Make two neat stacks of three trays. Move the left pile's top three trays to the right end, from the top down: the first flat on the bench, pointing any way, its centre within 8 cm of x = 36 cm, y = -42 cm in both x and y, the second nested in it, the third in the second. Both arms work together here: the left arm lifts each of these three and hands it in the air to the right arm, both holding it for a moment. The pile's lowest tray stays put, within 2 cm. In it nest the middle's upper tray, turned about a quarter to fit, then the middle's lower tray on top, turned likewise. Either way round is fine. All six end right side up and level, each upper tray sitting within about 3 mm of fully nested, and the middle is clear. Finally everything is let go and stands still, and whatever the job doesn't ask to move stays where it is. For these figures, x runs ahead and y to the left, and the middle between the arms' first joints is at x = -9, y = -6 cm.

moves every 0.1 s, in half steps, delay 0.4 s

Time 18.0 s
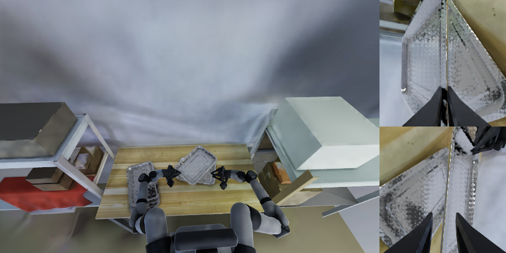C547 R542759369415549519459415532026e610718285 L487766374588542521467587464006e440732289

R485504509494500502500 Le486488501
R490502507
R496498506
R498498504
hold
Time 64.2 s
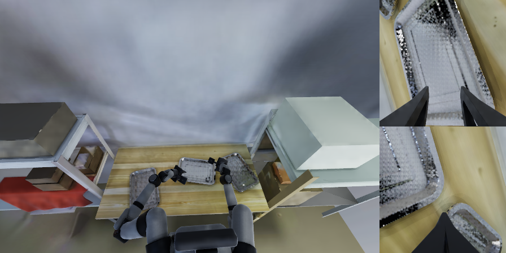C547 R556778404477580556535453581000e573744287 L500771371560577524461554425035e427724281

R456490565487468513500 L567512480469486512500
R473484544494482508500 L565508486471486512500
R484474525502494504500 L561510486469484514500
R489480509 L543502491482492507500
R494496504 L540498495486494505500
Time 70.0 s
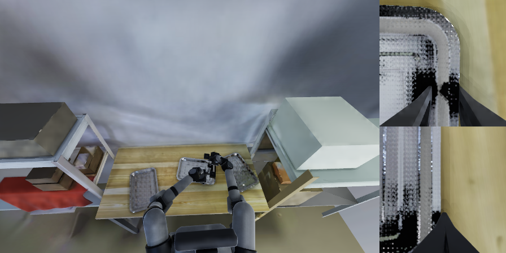C547 R544788415454580538515465592000e571733306 L533790366532594486485490402028e460724307

R499522484 L503476510
R499522484 L503474510
R499522484 L503474510
R499522484 L501474510
R499522484 L501474508
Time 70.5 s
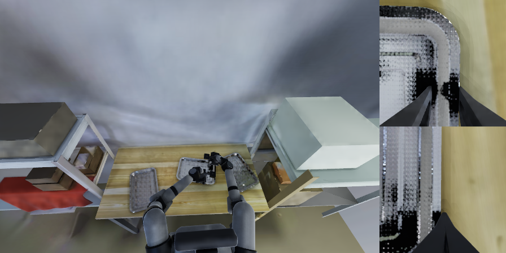C547 R545788415455581538515465592000e572733306 L533788366532594485485490402028e459723307

R499522484 L501480508
R499522484 L503480508e495484510
R499522484 L501478508e493482512
R499522482 L499482510
R499522484 L499492508
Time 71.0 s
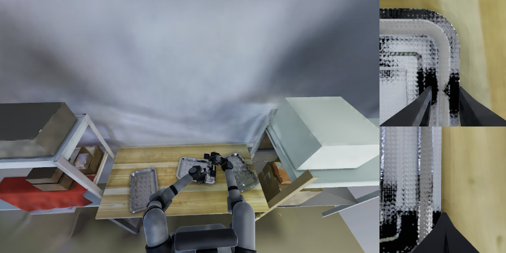C547 R545788415455581538515464592000e572733306 L533785366532594486485490402028e459722308

R499520484 L500494506
R499522484 L500494506
R499522484 L500494506
R499522484 L500496506
R499522484 L500496506
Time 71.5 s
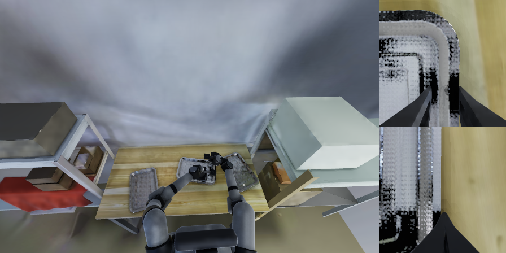C547 R545788415455581538515464592000e572733306 L533782367532594485485490402028e458720309

R499522484 L500496506
R499522484 L501492508518498497500
R499522484 L501488510534498494500
R499522482 L499492512543498493500
R497522482 L495496512542498495500
R497522482 L493496514542498495500
R497522482 L495494514542498495500
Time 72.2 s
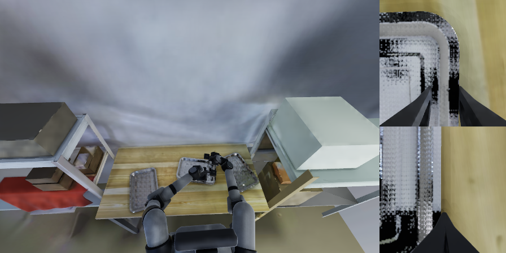C547 R545788415455581539515464592000e572733306 L534781367534594496484501401029e455721307

R497522482 L495492514544498495500
R497522482 L497490514545498493500
R497522482 L497488516545500493500
R497522482 L497488516544498495500
R497522482 L497484516544498495500
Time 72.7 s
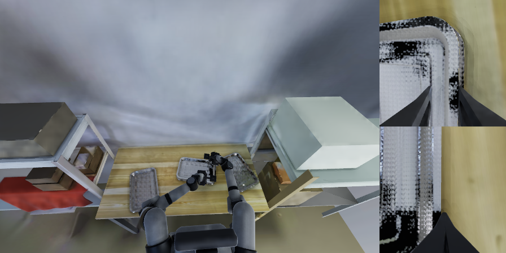C547 R545788415455581539515464592000e572733306 L533781367538588527486535407029e448727298

R495522482494498500500 L499482516547498493500
R495522482494498500500 L497488512545498493500e497524460
R497522482 L500502496536500494500
R499520484 L501506492536500494500
R499518484 L498506494536502496500
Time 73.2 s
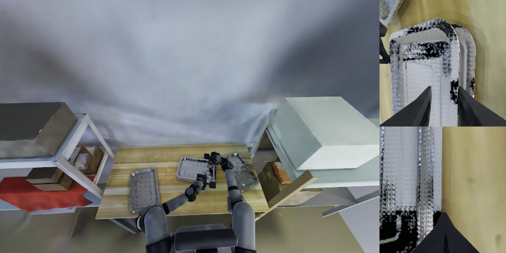C547 R545788415455581539515464592000e572733306 L534777371543569559490568428028e444731289

R499518486 L498506498518500499500
R499516486 L498506500498500502500
R501516488 L500510498482500503472
R501514488 L498518496472500504472
R502488502 L494514498480498503486
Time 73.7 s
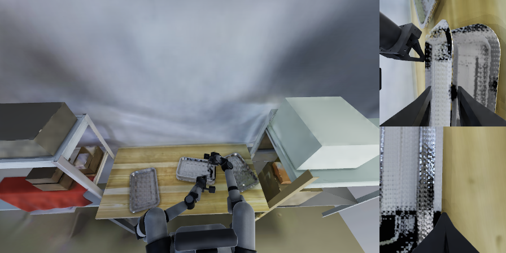C547 R545788415455581538514464592000e572733306 L534777370546547576492587451028e444735283

R505460516 L496500502490500501493
R506444526 L496500502494500502494
R522424529502500502540 L493476492502498500494e491500487
R538406531504500502540 L493454478510498499495e481498479
R557412518504502500540 L495468482508500499495
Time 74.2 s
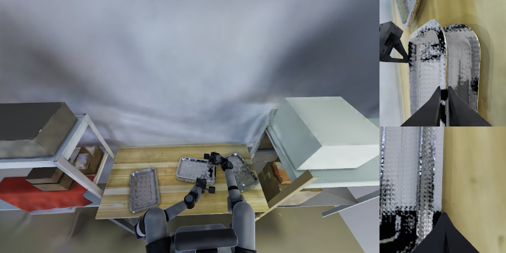C547 R545788414455582535513468594000e572732307 L534781368545558567490578439007e444734283

R564428506504504498540 L494494494
R554442501504502498540 L496506498
R552450497502500500535 L498504498
R550448497502500500518 L498504498
R550444501504502500506 L498504498
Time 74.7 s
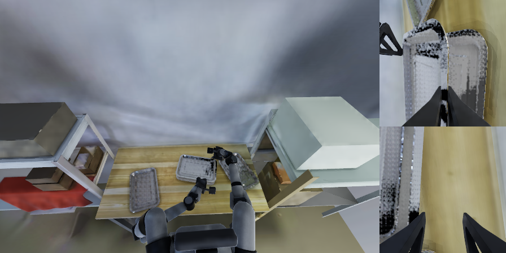C547 R554769418455582535513467594064e577729309 L533774366546555570491581442006e442734282

R530458504
R522466503
R522464503
R526460506e528480502
R524464506e530478502
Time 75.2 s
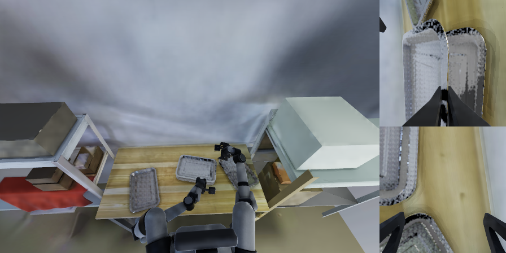C547 R564762416455582535514468594090e582727307 L533774366545555570491581442006e441734282

R522468505
R515468509
R511468509
R513466509
R518466507e524478502
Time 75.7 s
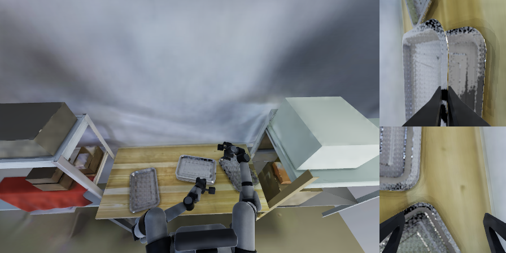C547 R568759415455583533513470594090e586725306 L533774366545555570491581442006e441734282

R512468507e524478502
R509474509
R503478510
R499480510
R499480510
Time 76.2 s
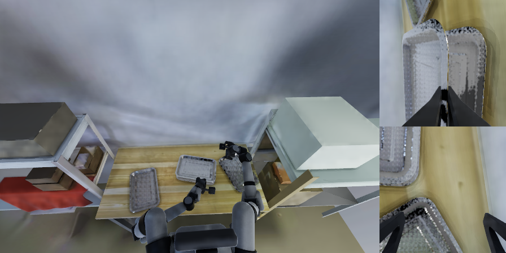C547 R571757414454583533513470594090e588724306 L533774366545555570491581442006e441734282

R499480510
R499484508
R500490504
hold
hold
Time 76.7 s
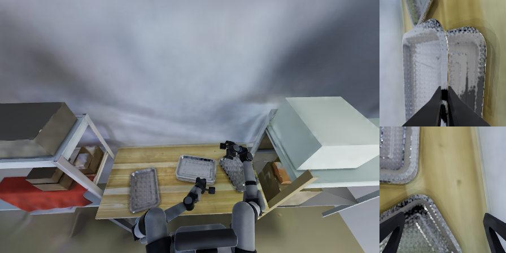C547 R571755415455582534514469594090e590723306 L533774366545555570491581442006e441734282

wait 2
L473500516502488500495
L448500533506476498495
L437500538506472498495
L440500532508474499495
L440498532506472498495
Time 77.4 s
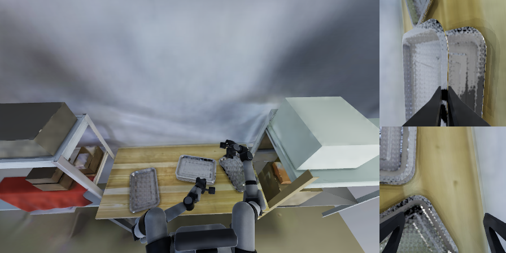C547 R571754416455582535514468594090e590722306 L532774367544555571492581442006e441734281

L442498530506474498495
L442496528506474496495
L440496528506472496495
L446498525504474496495
L450496523504474496495
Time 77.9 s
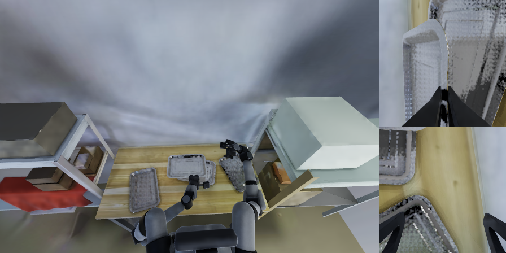C547 R571754416455582535514468594090e590722306 L515774376525552582506584445006e442736279

L440496524504470496495
L449498519502474496495e521518489
L449498517500474496495e523518489
L443500514500470496495
L453496513500474498495
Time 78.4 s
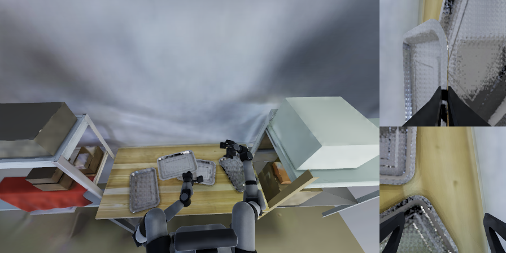C547 R571754416455582535514468594090e590722306 L500773382506548588520586452006e444739276

L451494513500474498495
L441494512500470496495
L449496511500474498495
L454496505498474496495
L443494506498470496495
